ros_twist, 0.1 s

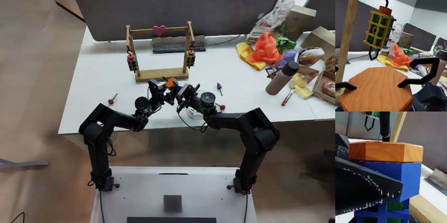R 418 -17 153, 66 75 -9, 74 -62 27, 38. L 417 3 192, 71 -68 15, -69 -65 33, 52. Camera -95 13 865, 48 2 -87, 1 -100 -1

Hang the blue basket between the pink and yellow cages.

right_twist: {linear: {x: -0.003, y: 0.003, z: 0.006}, angular: {x: 0.03, y: 0.02, z: 0.02}}
right_gripper: {position: 0.000}
left_twist: {linear: {x: 0.009, y: -0.002, z: -0.018}, angular: {x: 0.01, y: 0.07, z: 0.04}}
left_gripper: {position: 0.011}
